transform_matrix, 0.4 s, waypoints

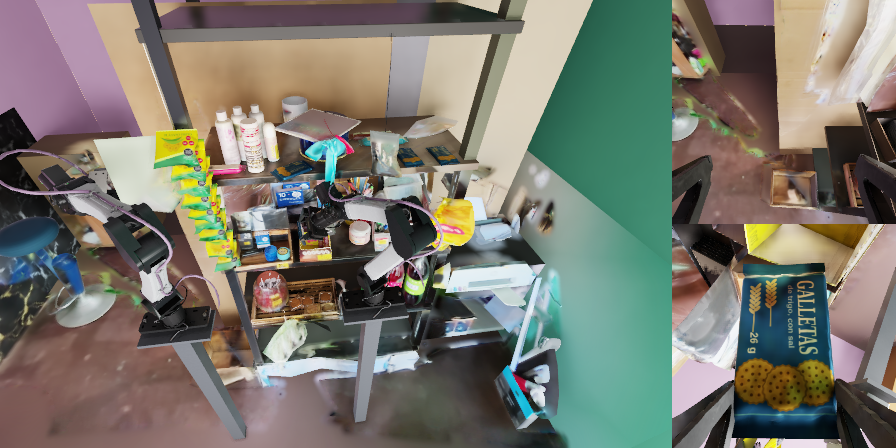R 223 -96 550, 33 66 -67, -86 -7 -50, 60. L 273 470 692, 83 -2 -56, -1 -100 3, 90. Camera -606 -110 1281, 75 -10 -65, -13 -99 0
right matrix: 0.376 -0.865 0.333 0.223 -0.749 -0.072 0.659 -0.096 -0.546 -0.497 -0.674 0.550; gripper: 0.060
left matrix: 0.563 -0.006 0.826 0.273 0.019 -1.000 -0.020 0.470 0.826 0.027 -0.563 0.692; gripper: 0.090

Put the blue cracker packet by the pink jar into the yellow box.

right matrix: 0.316 -0.913 0.258 0.232 -0.764 -0.084 0.640 -0.096 -0.563 -0.399 -0.724 0.522; gripper: 0.058
